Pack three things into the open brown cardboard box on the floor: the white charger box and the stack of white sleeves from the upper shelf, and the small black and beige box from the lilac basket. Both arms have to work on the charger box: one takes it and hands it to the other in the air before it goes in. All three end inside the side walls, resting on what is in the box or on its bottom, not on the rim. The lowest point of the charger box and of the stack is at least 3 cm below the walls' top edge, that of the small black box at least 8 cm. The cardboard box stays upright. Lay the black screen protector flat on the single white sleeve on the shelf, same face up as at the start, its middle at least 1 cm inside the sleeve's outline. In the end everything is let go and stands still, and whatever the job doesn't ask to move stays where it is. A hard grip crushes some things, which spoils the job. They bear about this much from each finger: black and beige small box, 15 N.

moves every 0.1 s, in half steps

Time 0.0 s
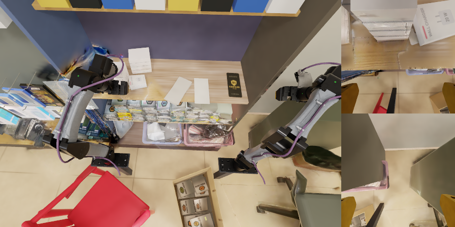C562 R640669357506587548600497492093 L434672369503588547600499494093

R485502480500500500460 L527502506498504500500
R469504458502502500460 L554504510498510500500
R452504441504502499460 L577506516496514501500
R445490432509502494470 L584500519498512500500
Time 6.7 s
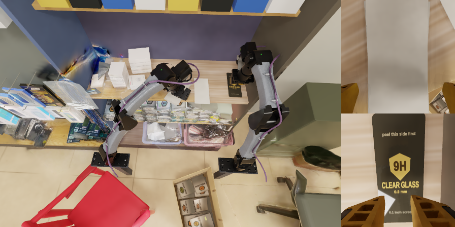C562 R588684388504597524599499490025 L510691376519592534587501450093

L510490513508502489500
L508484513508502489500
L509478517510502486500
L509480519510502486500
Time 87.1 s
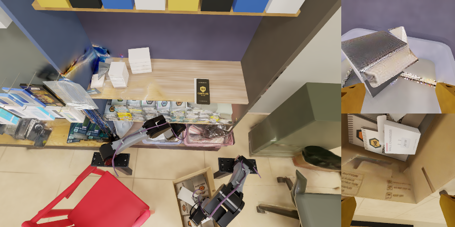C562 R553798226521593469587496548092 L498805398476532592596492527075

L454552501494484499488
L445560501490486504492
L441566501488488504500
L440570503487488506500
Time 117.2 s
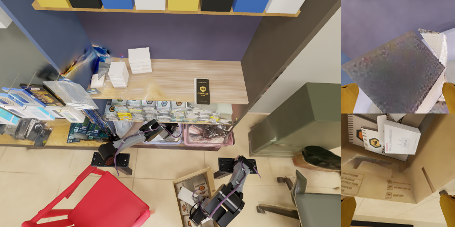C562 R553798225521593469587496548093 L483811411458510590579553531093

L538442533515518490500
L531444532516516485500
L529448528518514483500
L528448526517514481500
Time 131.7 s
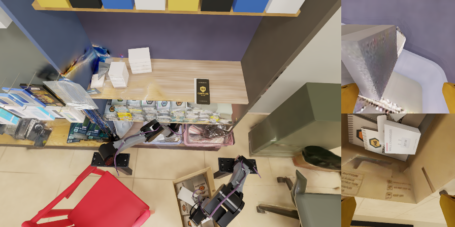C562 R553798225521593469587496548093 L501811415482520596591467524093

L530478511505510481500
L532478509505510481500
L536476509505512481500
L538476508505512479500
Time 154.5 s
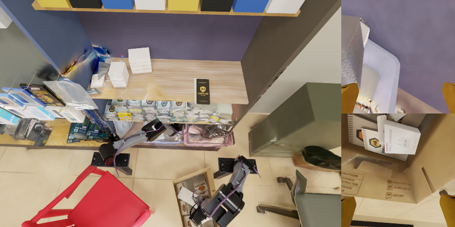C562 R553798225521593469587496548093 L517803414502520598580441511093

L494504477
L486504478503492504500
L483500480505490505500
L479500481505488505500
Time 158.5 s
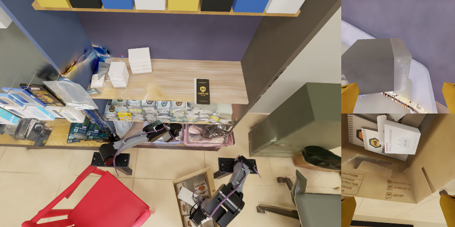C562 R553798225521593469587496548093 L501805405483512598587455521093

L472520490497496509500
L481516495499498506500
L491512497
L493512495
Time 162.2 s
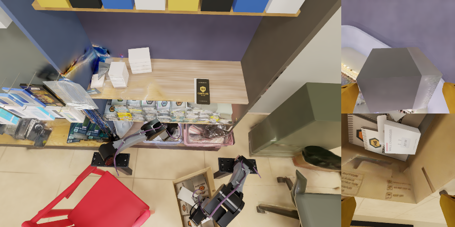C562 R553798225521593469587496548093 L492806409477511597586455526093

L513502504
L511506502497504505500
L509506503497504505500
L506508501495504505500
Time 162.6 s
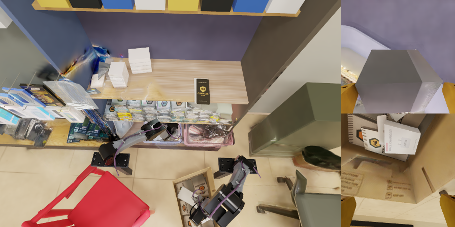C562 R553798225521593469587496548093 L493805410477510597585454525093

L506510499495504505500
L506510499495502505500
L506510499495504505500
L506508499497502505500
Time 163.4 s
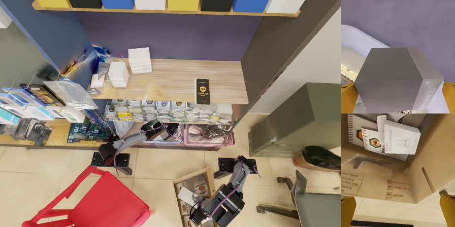C562 R553798225521593469587496548093 L493807410477512597586456526093

hold
hold
hold
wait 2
L504498501498498502500
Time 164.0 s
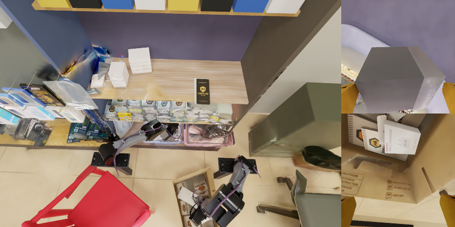C562 R553798225521593469587496548093 L493807410477512597587457525093

L507500503499496504500
L505500503
hold
L494502499499494504500
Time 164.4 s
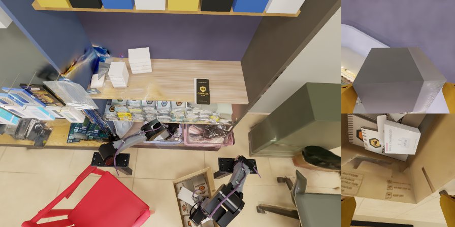C562 R553798225521593469587496548093 L495807411477512597587458526093

L494502499499492504500
L494500499498490502500
L492500499500490502500
L494500499500490500500
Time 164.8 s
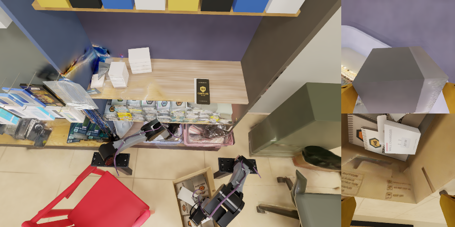C562 R553798225521593469587496548093 L494807411474512596587461528093

L498498500502490498500
L498498500502490498500
L500500498502492498500
L500504498500492498500
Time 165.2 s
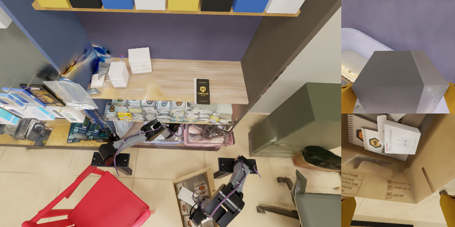C562 R553798225521593469587496548093 L494807412470512595586460532093

L500504498500492498500
L500504498500494500500
L500504498500494500500
L500506498500494500500
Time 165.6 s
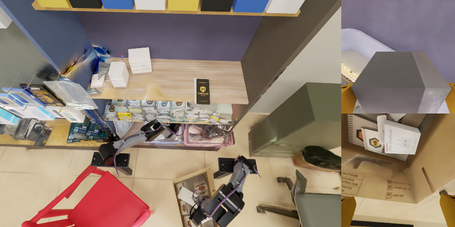C562 R553798225521593469587496548093 L494807412467512594585461535093

L502506498500494498500
L502504498
L501504496
L501504496
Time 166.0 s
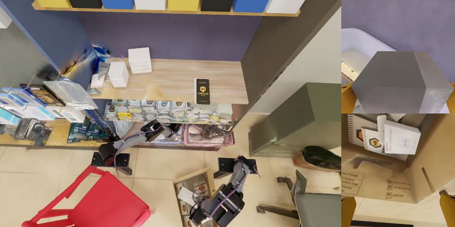C562 R553798225521593469587496548093 L493807413465512593584461537093

L501502496
L501500496
L502500498
hold
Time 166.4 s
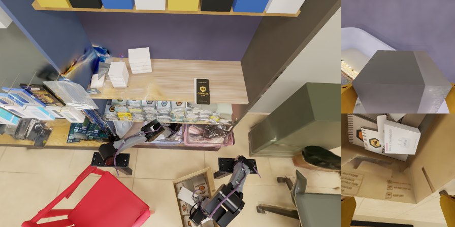C562 R553798225521593469587496548093 L494807412465512593584460537093

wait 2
L498500502
L499500506500502500500
L497500509500504500500
L498500511
L498500512500506500500
L500500514500508500500
L502500516500510500500
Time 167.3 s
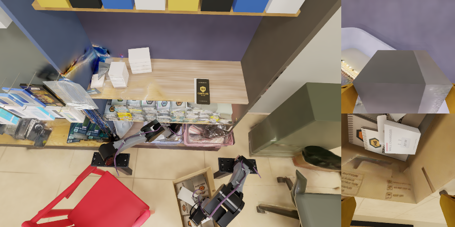C562 R553798225521593469587496548093 L494807412465512593584460537093

L501498518500510498500
L499498520502508498500
L498496523502508498500
L499498518502508498500
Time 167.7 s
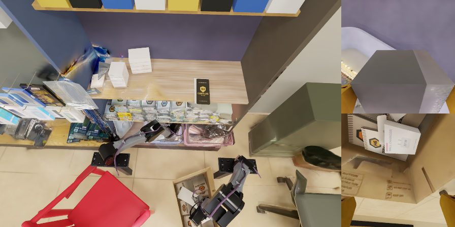C562 R553798225521593469587496548093 L493808413466512593585460536093

L501496516502508498500
L504494515502506498495
L504494515502506498495
L502494516502506498500
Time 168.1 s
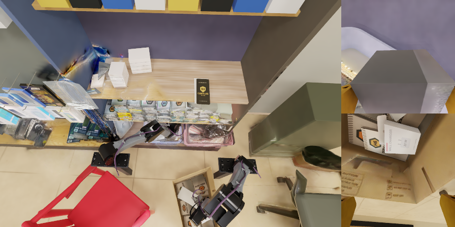C562 R553798225521593469587496548093 L493808413467512594585460535090

L502494514500506498500
L502492514
L500500500500500500500
L500500500
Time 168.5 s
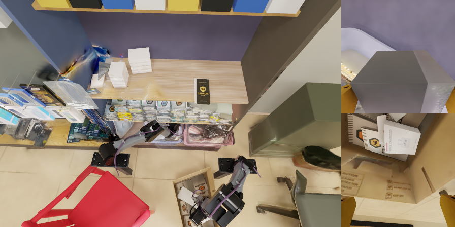C562 R553798225521593469587496548093 L493808413467511594585460535090

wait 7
L500500498500500500504
L499500496
hold
L499500494
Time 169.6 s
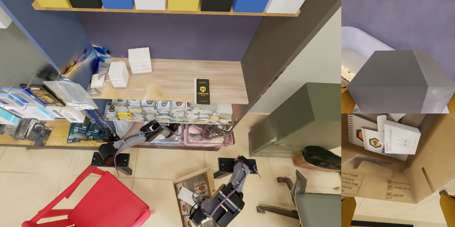C562 R553798225521593469587496548093 L493808414469512594585460533092

L499498494
L497498496
L496498499502498500500
L494498501
L492498503502500500500
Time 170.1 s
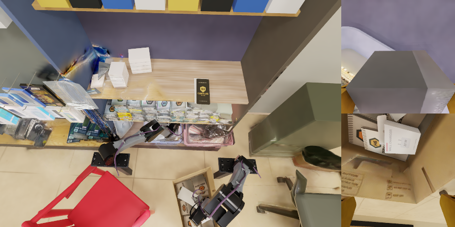C562 R553798225521593469587496548093 L493808414469512594585459533092

L493498505
L493500505502502500500
L494502503
L494504503
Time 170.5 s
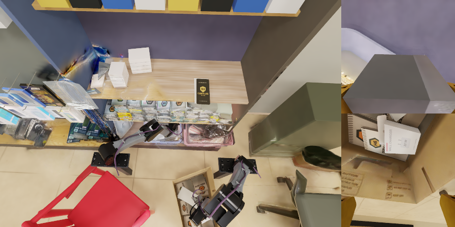C562 R553798225521593469587496548093 L492807416469511595585458532093

L494506501500502502500
L494506499
L495506497
L495508495
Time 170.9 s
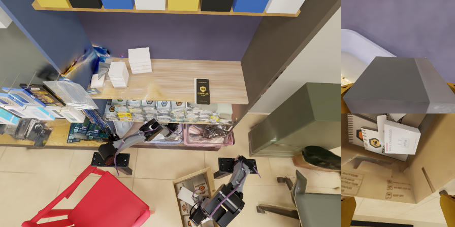C562 R553798225521593469587496548093 L492806417470510595585457531093

L495510495
L495510495
L495510495
L495510495
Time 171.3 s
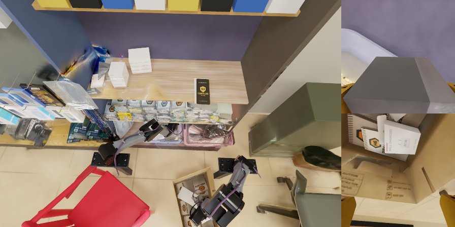C562 R553798225521593469587496548093 L492807416470510595585457531093

L497506496
L498506498
L498504498
hold
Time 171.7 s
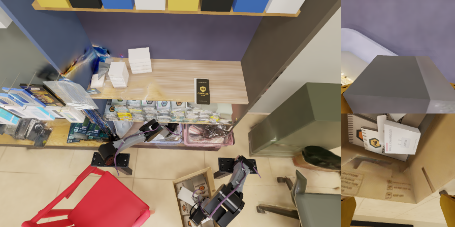C562 R553798225521593469587496548093 L492807416470510595585458531093

hold
hold
L500500500498500500495
L500500500498500500495
L500500500498500500495
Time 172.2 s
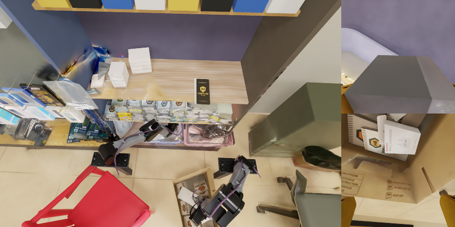C562 R553798225521593469587496548093 L492807416470510595585458531090

hold
hold
hold
hold
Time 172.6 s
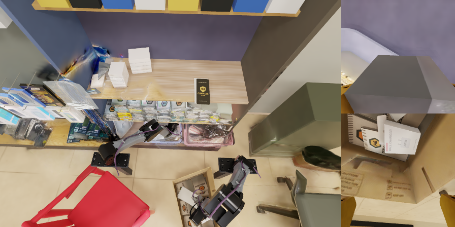C562 R553798225521593469587496548093 L492807416470510595585458531090

hold
hold
hold
hold
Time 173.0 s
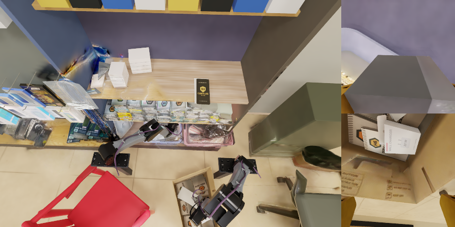C562 R553798225521593469587496548093 L491807416470511595585458531090

hold
L502498502500500500504
hold
hold
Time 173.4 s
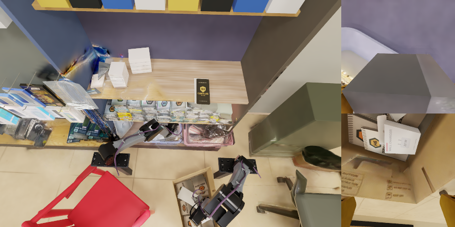C562 R553798225521593469587496548093 L491808416470511595586459532093

L502496502
L502494502
L502492502
L502492502
L504492501504504497500
L502492502503504495500
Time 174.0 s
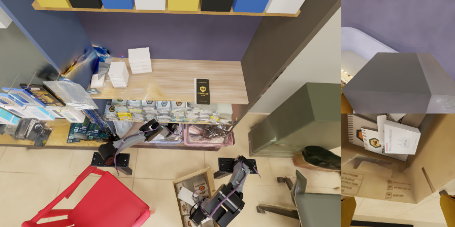C562 R553798225521593469587496548093 L491809415471512595586460532093

L502492502503506495500
L503490504504506497500
L505488505504506497500
L507486507504506497500
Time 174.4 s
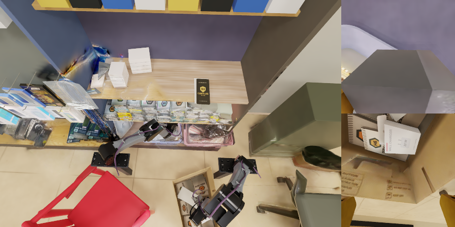C562 R553798225521593469587496548093 L491810415473512596586459530093

L507484507504506497500
L507484507502506498500
L507484507502506498500
L507484509504506497500
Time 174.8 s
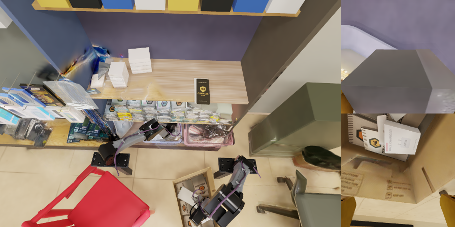C562 R553798225521593469587496548093 L491809415476512596587460527093

L507486507503506495500
L507490503
L504494501
L504496501
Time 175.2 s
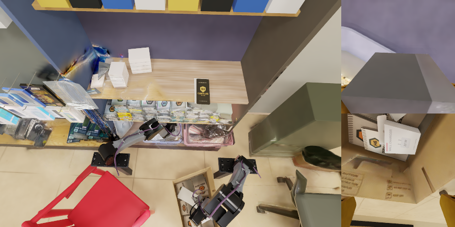C562 R553798225521593469587496548093 L492808416478511597587458525093

hold
L500502498500500500495
L498502498500498500495
hold
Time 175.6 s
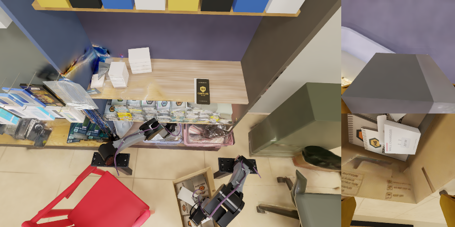C562 R553798225521593469587496548093 L492808416478511597587458525090

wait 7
L499494492500498502500
L500488488503496504500
L501482482505496505500
L501474480505494507500
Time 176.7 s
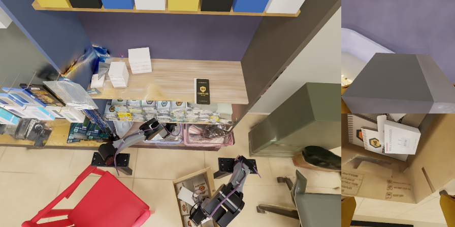C562 R553798225521593469587496548093 L491807415476511597587459526090

L504470475505494507500
L508464472505494507500
L508460474505494505500
L504462475505494505500
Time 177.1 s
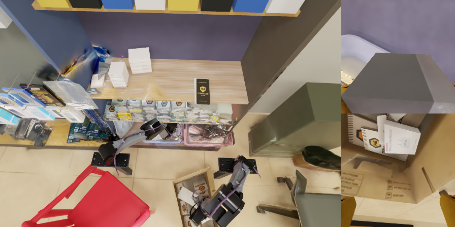C562 R553798225521593469587496548093 L491804411474509596589462527090

L503470483503494504500
L502480489
L501488492
L501492492
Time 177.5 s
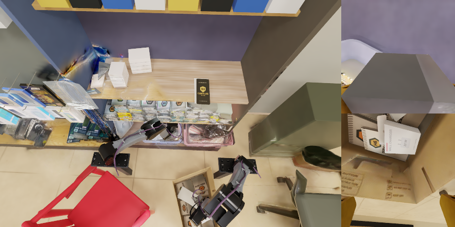C562 R553798225521593469587496548093 L491802411472508596588463529090

L501494492
L503494493
L505492495
L506492497
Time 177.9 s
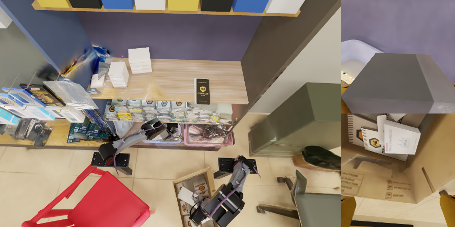C562 R553798225521593469587496548093 L491801410472507596588463529090

L502496500
hold
hold
hold
L498504500
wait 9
R509488480500490512500 L502496486499498504500
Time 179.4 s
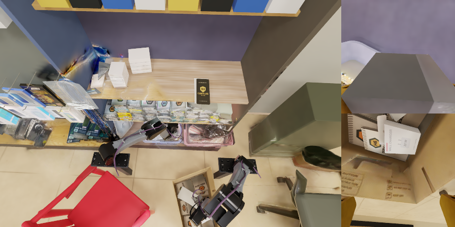C562 R553798225521593469587496549093 L492800410472507596588463529090

R520478460502480524500 L504490471497494507500
R527466443504470536500 L507488454494492511500
R521454428501468544500 L517482443494492511500
R506448424498472549500 L525480439496494511500
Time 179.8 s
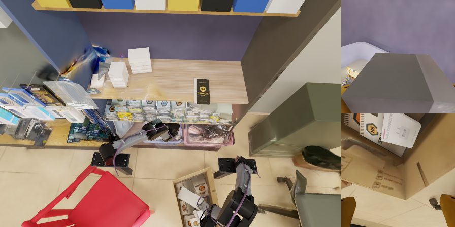C562 R561794218516596475576504564093 L493800403470508595590469531090

R503448429498474551500 L521484440496494511500
R502454437498478549500 L514494437496496513500
R502456439497478547500 L508500436496496513500
R491464455495488535500 L504496437498498512500
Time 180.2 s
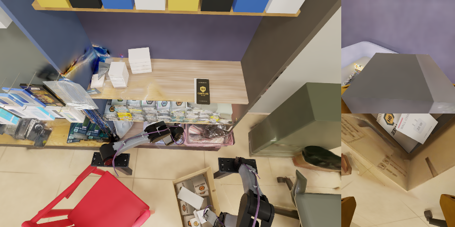C562 R567790210501597477563517576093 L496799393470508595592475531090

R479470467494496525500 L504488437498500512500
R472474474493502517500 L504480439498502511500
R470476476492504515500 L507474440500502510500
R474476476492502513500 L511468444497504509500
